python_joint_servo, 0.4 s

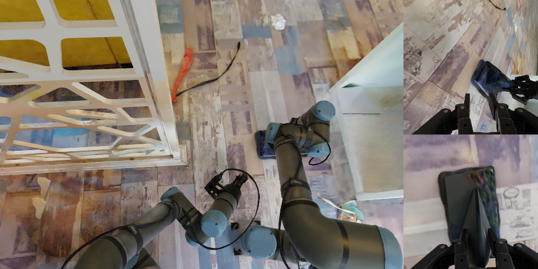R joints -104 -95 -116 -60 92 83, 423 -479 58, -3 2 -100, -99 11 3, 37. L joints -141 -92 -140 10 98 -92, 252 -216 124, 59 -48 -65, 43 -49 76, 34. Camera 103 -1 1144, 32 -6 -95, -7 -100 4
right.servo_j([-1.809, -1.664, -2.031, -1.043, 1.611, 1.447])
right.gripper.move(0.037)
left.servo_j([-2.464, -1.608, -2.442, 0.177, 1.710, -1.608])
left.gripper.move(0.034)

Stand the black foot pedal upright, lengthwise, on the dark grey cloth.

right.servo_j([-1.809, -1.670, -2.040, -1.027, 1.611, 1.447])
right.gripper.move(0.070)
left.gripper.move(0.035)
